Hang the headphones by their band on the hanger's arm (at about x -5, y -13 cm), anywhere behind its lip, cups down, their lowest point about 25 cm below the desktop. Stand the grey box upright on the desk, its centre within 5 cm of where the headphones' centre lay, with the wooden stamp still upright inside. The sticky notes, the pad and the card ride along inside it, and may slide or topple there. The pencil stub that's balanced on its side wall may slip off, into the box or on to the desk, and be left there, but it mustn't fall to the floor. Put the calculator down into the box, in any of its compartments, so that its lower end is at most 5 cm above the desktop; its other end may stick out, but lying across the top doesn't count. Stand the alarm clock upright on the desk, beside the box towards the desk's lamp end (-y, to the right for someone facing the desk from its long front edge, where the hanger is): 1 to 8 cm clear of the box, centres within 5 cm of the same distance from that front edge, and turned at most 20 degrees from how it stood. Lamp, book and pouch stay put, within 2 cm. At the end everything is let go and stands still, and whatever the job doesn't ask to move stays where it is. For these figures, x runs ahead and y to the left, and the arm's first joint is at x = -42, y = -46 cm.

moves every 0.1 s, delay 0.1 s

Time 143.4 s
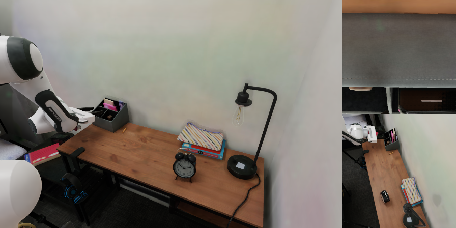C531 R391634487548525584413501549071e389529361

R499498499
R499498499
R499499498
R499499498
R500499498
R500499498
R500499498
R500499498
R500499498
R500498498
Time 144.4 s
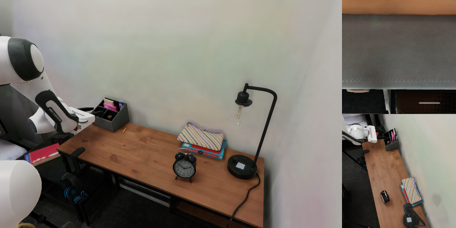C531 R390634487547526584413500549071e389529362

R501499498
R501499498
R501500498
hold
hold
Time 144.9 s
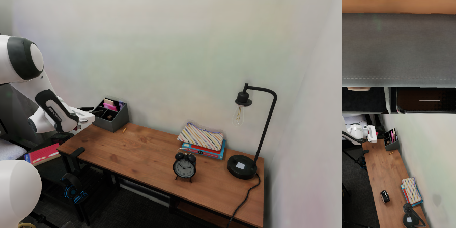C531 R390633487547526584413501549071e389529361

hold
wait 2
R500497500495500503500
R499494500490500506500
R501488500484501510500
R502483500480502512500
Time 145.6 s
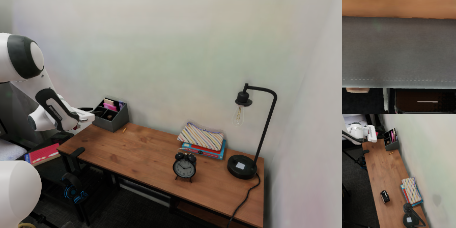C531 R390633486545533583412501547071e391527361

R503482500477502513500
R502483501476502514500
R504489501476501514500
R506496501476501514500
R509503502476501514500
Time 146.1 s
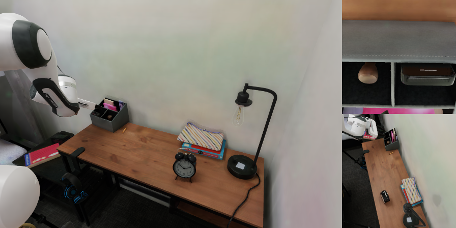C531 R391626486538562568413501549071e401519358

R512508502476501514500
R513510503476500515500
R513511503476500515500
R514513503476501514486
R512516503476501513486
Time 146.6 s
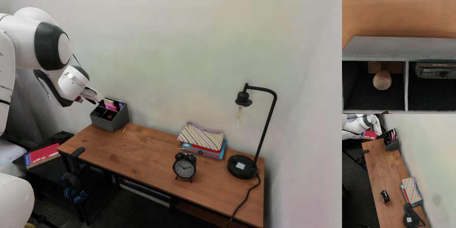C531 R397624485525585546412500548068e413518358

R506518503481501510494
R503519503482502510470
R502521502482502510470
R502520502481502510484
R501519503485502509500
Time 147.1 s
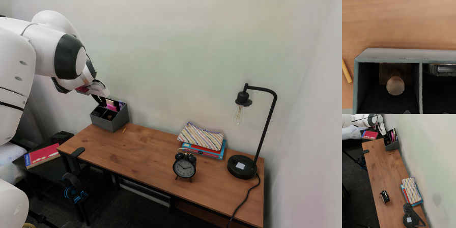C531 R401624485515595527412500548029e420522360

R499521502484502510493
R497523501482502511493
R495522500485502509500
R494520502489502507500
R493519501493501505500
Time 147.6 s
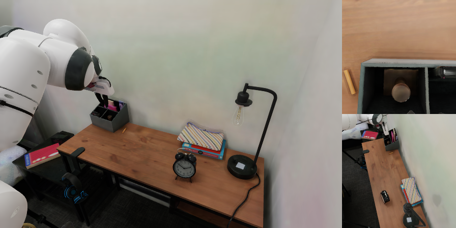C531 R403625485508599513412501548022e422529364

R493517499494501504500
R493515497494502504500
R493514496494502503500
R495511499496501502500
R496507502
